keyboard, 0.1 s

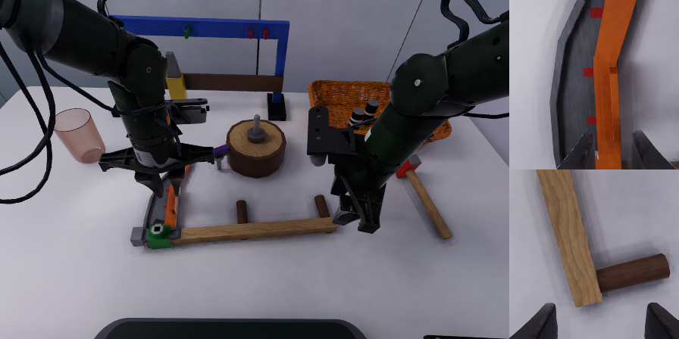R 151 373 253, -15 99 3, 13 -1 99, 49. L -134 380 284, 0 100 -3, 99 0 12, 21. Camera 439, 2 76 65, 100 -3 0

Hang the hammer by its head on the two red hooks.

R> d7 w3 i1 e4 l2
